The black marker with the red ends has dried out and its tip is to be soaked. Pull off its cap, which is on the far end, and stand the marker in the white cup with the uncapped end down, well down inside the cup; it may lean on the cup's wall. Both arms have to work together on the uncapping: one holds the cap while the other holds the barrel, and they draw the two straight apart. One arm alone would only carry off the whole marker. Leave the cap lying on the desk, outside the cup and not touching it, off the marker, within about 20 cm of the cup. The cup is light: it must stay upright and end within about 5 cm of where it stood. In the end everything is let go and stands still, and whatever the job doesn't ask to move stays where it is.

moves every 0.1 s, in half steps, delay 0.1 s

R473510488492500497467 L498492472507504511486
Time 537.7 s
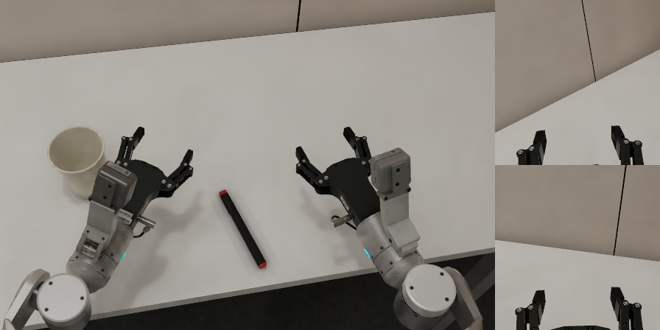C558 R526679373461506592592496539073e577675235 L470679375541503591590515459072e408674239

R447520478486500495467 L496484444515510523486
R445514476488498495478 L496488446511510521490
R447516478488498495495 L498490444509508519500
R441524476488498495500 L500490436513508521500
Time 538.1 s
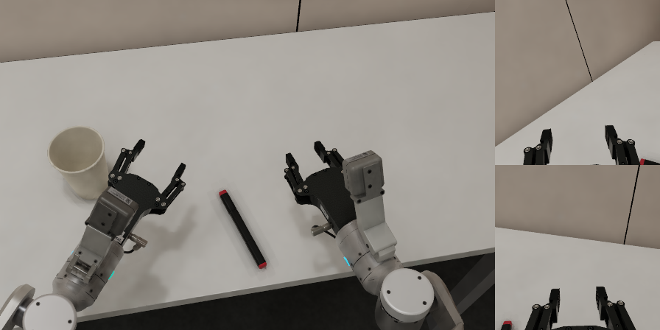C558 R517683370462516591592496539041e574676235 L469676365545502589584531456059e401671233

R434526474488498497500 L501492430513510521500
R437528476484498495500 L503498430514512525500
R435532478480498493500 L505500428518512529500
R459516487490498495500 L505502454511508519500
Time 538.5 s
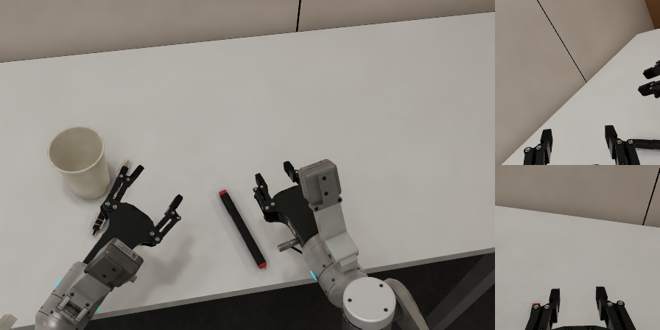C558 R505690365462529588591497540041e569677235 L469674351552500586573551456059e393666226

R465514490490498497500 L507504460511510519500
R466526492484500493500 L507504454516512527500
R462526492480498493500 L507510452518514533500
R470524494480498493500 L507508458518514533500
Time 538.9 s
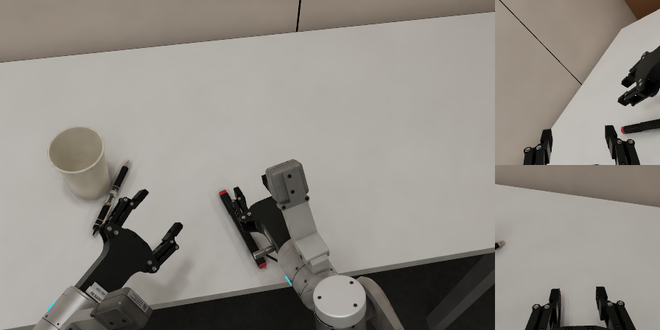C558 R498695362462539584591497542041e564679237 L471675342558501581559568456059e387660223

R478522499480500493500 L506506468518514531500
R480522499480498493500 L506506472518514531500
R486516501480498493500 L506506476520514531500
R490514503481498491500 L505502480520514531500
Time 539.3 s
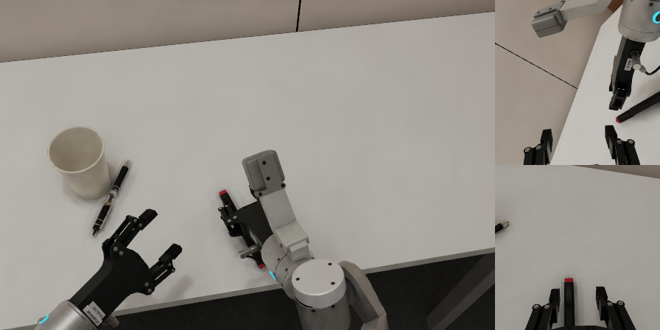C558 R494700361464554577590499543041e560679243 L472677337565505575537585462059e381655223

R492510503481500491500 L503502484520514531500
R494510504480500493500e491496544 L503502486520514531500
R494510506482498493500e495494546 L503504486520514533500
R497512508483498491500 L505502484520514533500
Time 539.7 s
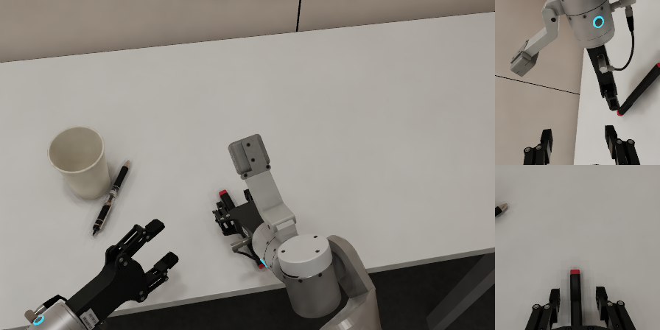C558 R493703361467566568590499544041e556679250 L473678333571510570513595473059e377650225

R496512506480500493500 L505502486520514531500
R498510506480500493500 L505504486518514531500
R500504506490500495500e498492532 L503502492511510519500
R500498506e509496517 L500498498504504504500
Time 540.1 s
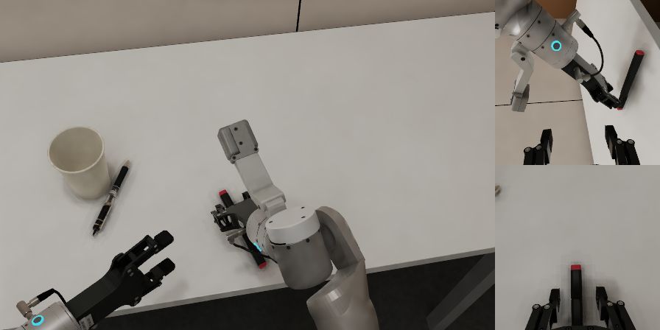C558 R492706362470575559590501544041e553678256 L473678331574517565492598484059e374647227

R504500502
hold
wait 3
R496504504
R493506508
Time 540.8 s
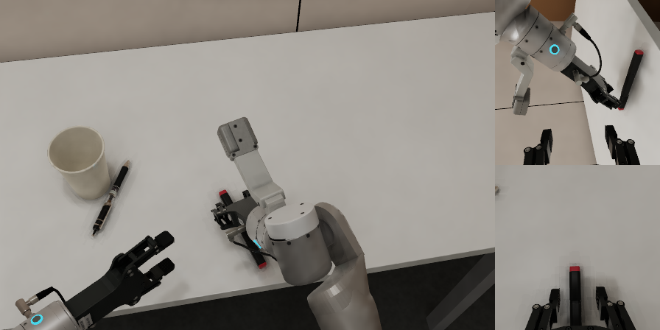C558 R492706362471575559590500544041e554677258 L473678331574516565492598484059e374647228

R491510509
R489508511
R493506508e513494519
R496508506e519494519
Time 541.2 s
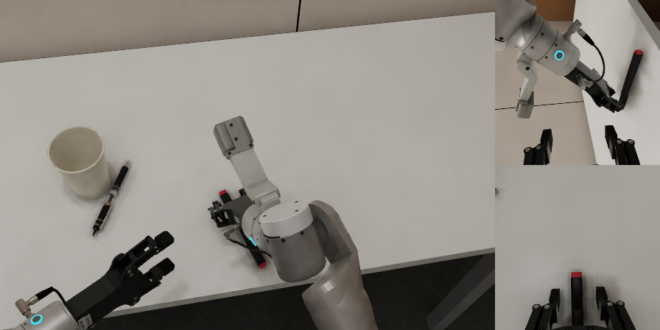C558 R490707363470575559590501544041e554677259 L473678331574516565492598484059e374647228

R500512506
R496514504
R496514504
R498510504e515494515
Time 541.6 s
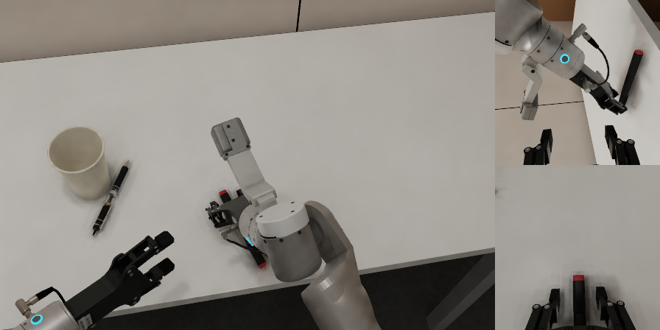C558 R490710365471575559590500544041e556676262 L473678331574516565492598484059e374647228

R500510502e521492517
R504512504
R502516500
R500518500
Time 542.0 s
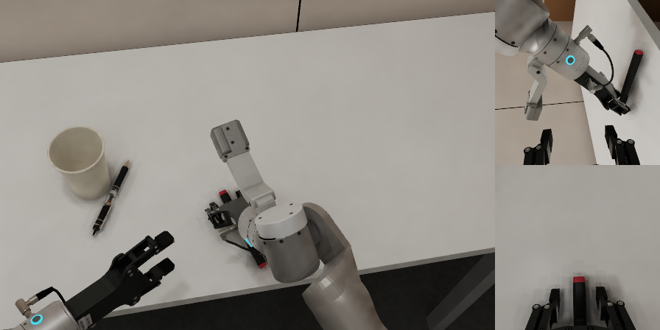C558 R489711365470574560590500544041e559675263 L473678331574516565492598484059e374647228

R500500500500500500500
R500500500
hold
hold
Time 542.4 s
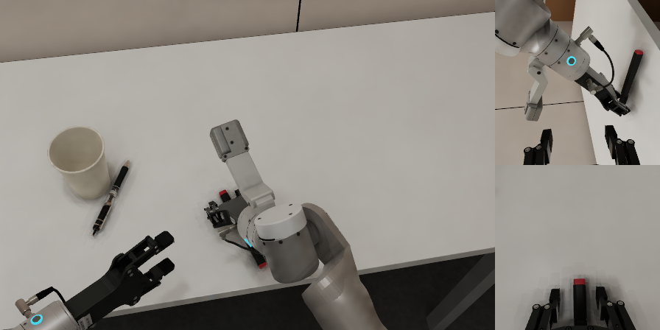C558 R489711365470574560590500544041e559675263 L473678331574516565492598484059e374647228

hold
hold
R500502500500500500460
R500502500500500500460
R500500500500500500472
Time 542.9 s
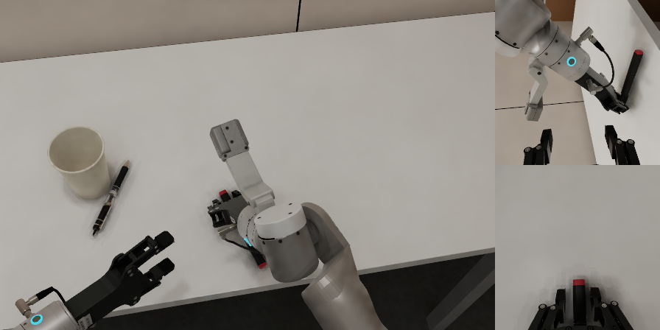C558 R489712366470574560590500544013e559675263 L473678331574516565492598484059e374647228

R500500500502500500488
R500500500502500500488
R500500498500500500488
R500494498
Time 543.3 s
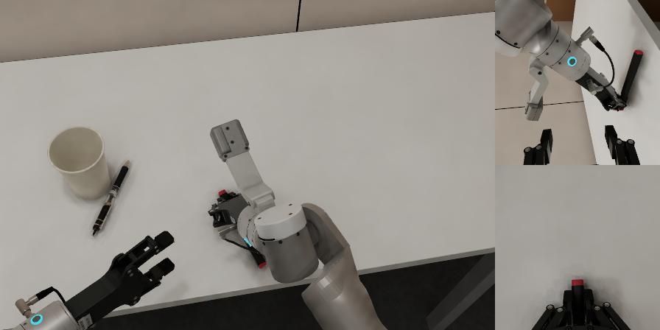C558 R489711366470574560590500544013e558675263 L473678331574516565492598484059e374647228

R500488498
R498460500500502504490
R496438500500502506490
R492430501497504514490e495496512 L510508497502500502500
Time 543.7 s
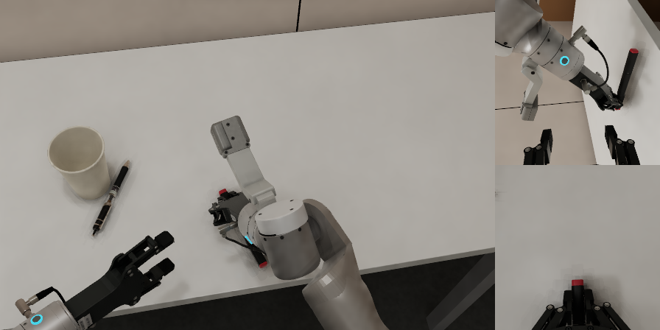C558 R489706365470575559590502544013e557675264 L473678331574516565492598484059e375647228

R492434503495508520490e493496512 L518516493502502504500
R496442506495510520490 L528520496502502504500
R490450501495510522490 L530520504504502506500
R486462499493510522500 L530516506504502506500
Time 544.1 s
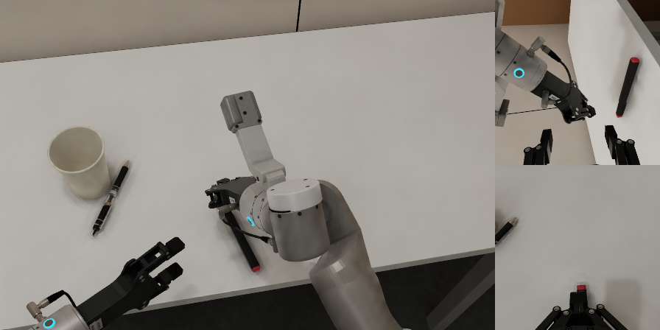C558 R487695365462573557591517538000e554675265 L478682330575518564487598487059e376650228

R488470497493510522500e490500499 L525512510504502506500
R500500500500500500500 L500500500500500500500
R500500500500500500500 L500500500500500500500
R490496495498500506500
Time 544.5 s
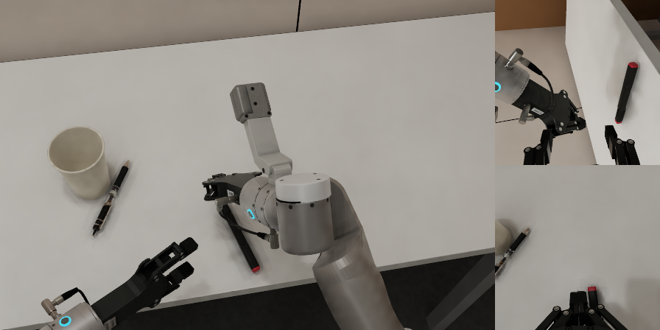C558 R486693364459572556591524535000e553675264 L480684331575519564485598488059e378652230

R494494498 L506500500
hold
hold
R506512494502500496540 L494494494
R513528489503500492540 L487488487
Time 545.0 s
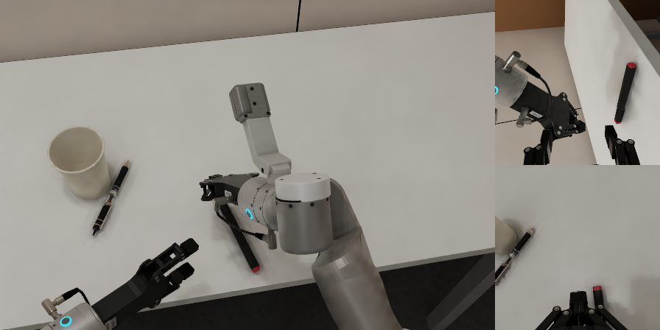C558 R485692364459571556590525534008e554675264 L480683331575519563485598488059e378651229

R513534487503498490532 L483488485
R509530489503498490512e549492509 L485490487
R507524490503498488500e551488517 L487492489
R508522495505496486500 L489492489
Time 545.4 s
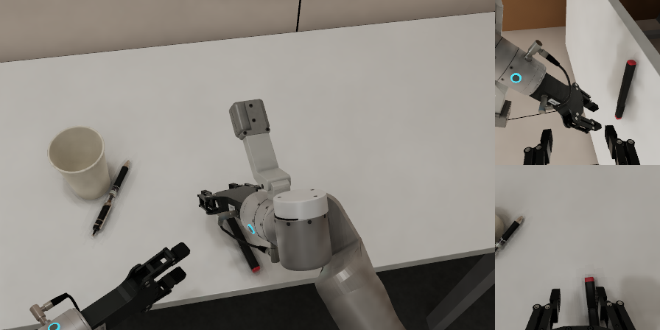C558 R488699362463574557592518535040e559675264 L477681328575519563485598488059e375648228

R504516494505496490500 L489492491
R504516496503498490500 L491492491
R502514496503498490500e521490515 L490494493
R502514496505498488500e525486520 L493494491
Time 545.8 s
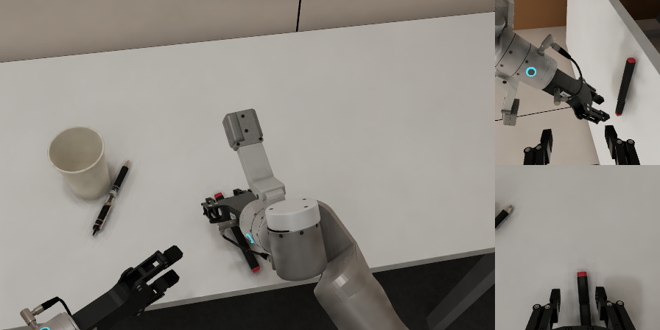C558 R488702360467575558592512537040e563674265 L475680327575519564485598488059e373645227

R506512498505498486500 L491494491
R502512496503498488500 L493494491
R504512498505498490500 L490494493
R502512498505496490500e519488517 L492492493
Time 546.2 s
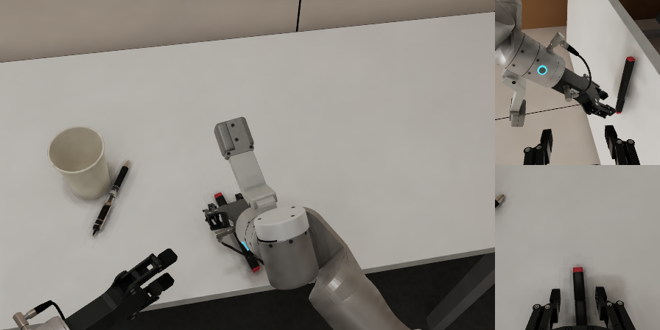C558 R489705360472575560592503539040e566672268 L474679325575519563485598488059e372642226

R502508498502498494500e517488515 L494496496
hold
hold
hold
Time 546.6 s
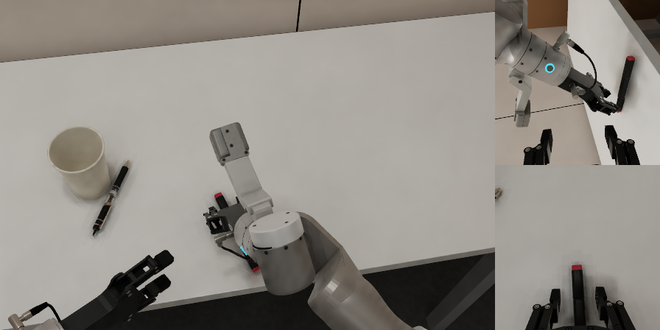C558 R490706360474575560592500539040e568671270 L473678325575519564485598488059e371641226

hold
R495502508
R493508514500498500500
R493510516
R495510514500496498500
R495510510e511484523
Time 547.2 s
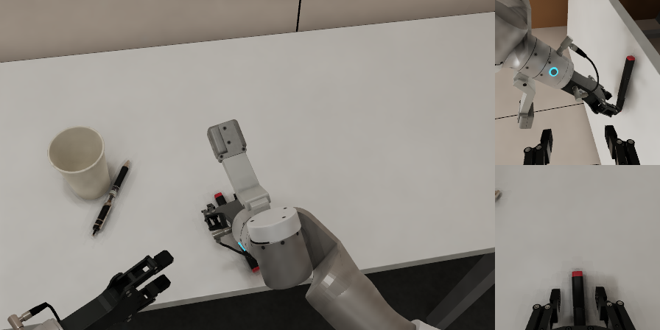C558 R488707362473576560591500541040e568670272 L473678325575519564485598488059e371641226

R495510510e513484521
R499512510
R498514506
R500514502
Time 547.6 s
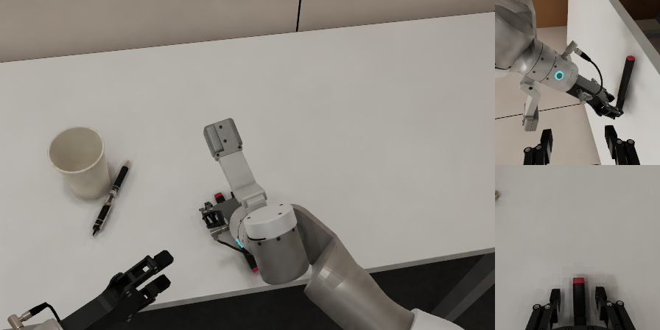C558 R488710364473576560591500541040e569668274 L473678325575519564485598488059e371641226

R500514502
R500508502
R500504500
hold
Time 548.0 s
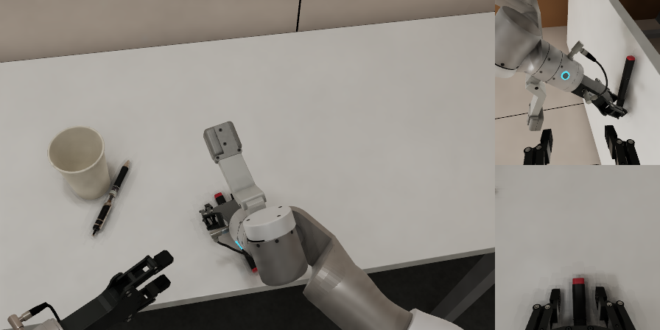C558 R488711364473576560591500541040e569668275 L473678325575519564485598488059e371641226

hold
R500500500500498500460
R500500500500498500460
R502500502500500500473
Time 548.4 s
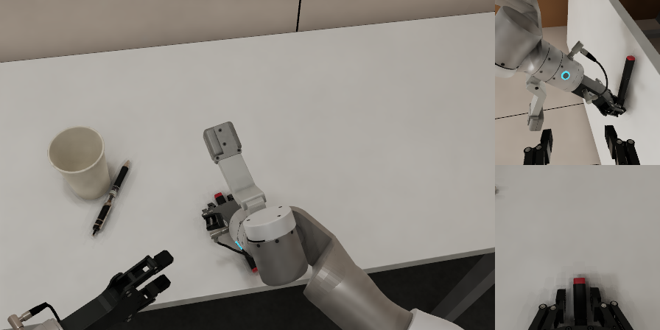C558 R488711364472576559591500542013e569668275 L473678325575519564485598488059e371641226

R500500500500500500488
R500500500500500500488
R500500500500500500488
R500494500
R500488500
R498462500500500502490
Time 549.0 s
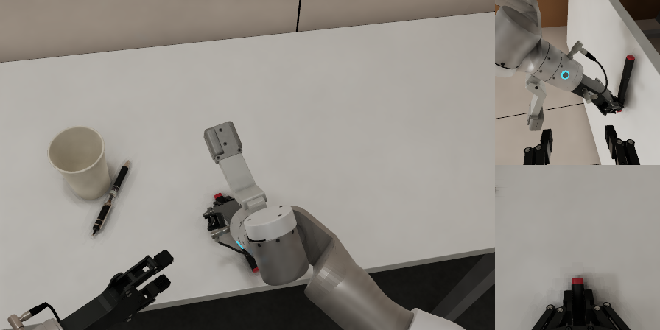C558 R488711364473576559591500542013e569668275 L473678325575519564485598488059e371641226

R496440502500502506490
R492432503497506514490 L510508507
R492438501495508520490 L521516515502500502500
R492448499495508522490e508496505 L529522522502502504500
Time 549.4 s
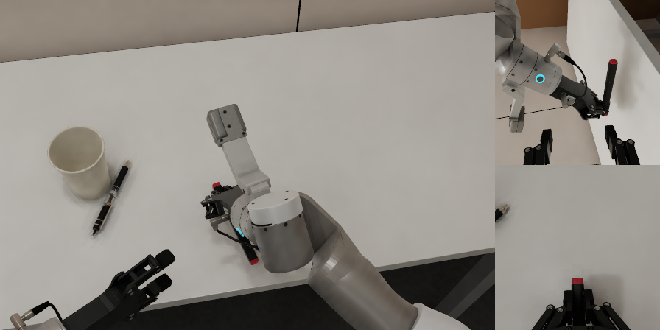C558 R487699364469575558592508539013e568668275 L475680326575520564484598489059e373644227

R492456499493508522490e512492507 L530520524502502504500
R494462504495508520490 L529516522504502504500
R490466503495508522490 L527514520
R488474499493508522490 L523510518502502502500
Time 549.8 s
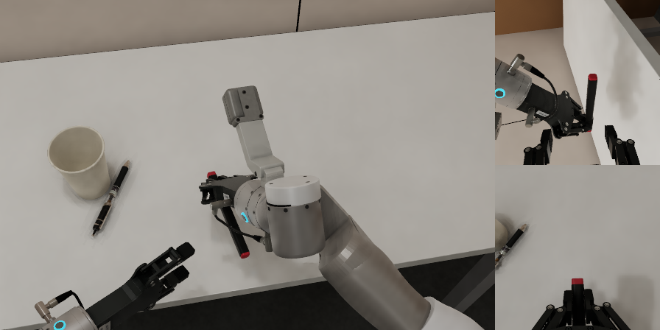C558 R485692364461573556591524533013e568668275 L480683330575521563481598490059e377651230

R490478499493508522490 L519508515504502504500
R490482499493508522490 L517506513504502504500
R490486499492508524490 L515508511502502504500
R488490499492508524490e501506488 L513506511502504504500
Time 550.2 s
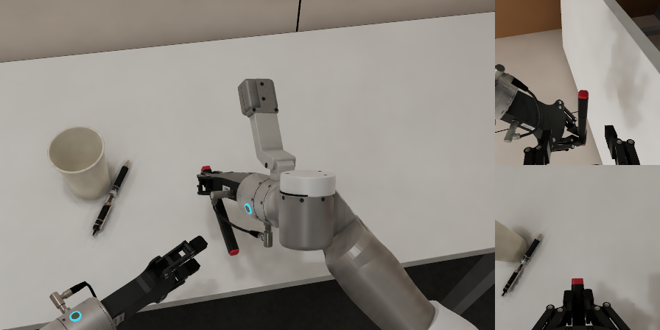C558 R483688364453569555588539526013e567670273 L483685333575521563479597492059e380654232

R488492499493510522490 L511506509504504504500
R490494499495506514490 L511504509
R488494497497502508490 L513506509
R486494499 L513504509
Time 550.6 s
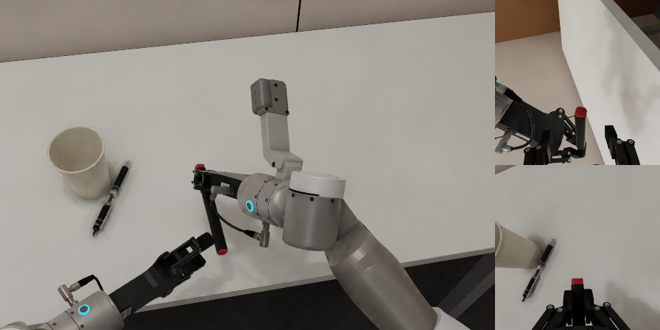C558 R481687364448566555585549521013e566671271 L485685335576521562477597494059e382656234

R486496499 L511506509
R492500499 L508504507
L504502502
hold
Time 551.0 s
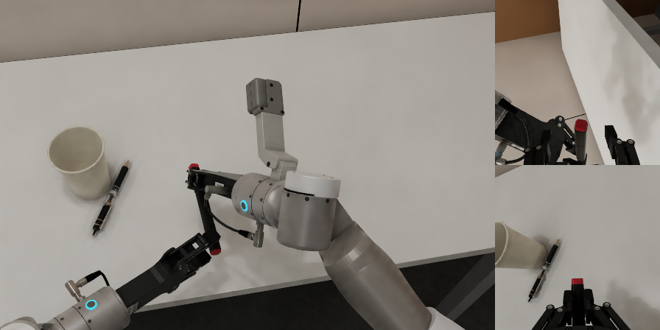C558 R479687363448565555584550521013e565671271 L487686336576522562477597494059e383658235

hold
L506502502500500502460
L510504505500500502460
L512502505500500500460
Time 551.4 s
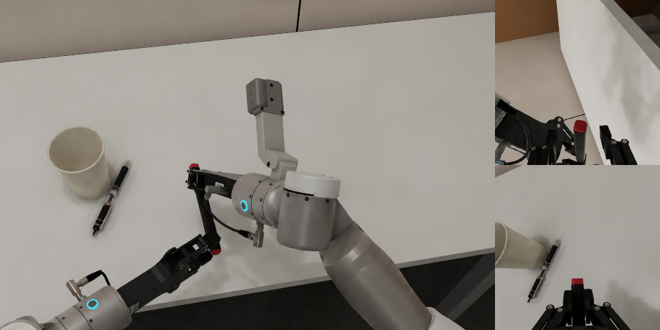C558 R479687363448565555584550521013e565671271 L487686336576522562476597494029e384658236

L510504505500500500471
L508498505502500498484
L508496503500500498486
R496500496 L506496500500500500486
